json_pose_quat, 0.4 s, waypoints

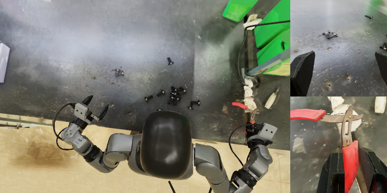R 159 -408 62, 80 -18 -58, -25 -97 -3, 22. L 159 279 117, 89 -37 -28, -36 -93 8, 80. Camera 34 57 813, 24 4 -97, 13 -99 0
{"right": {"position": [0.159, -0.408, 0.062], "rotation": [0.044, 0.880, -0.116, 0.459], "gripper": 0.022}, "left": {"position": [0.159, 0.279, 0.117], "rotation": [0.143, 0.789, -0.124, 0.584], "gripper": 0.080}}

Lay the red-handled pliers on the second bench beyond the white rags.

{"right": {"position": [0.129, -0.499, 0.042], "rotation": [0.119, 0.864, -0.266, 0.412], "gripper": 0.000}}
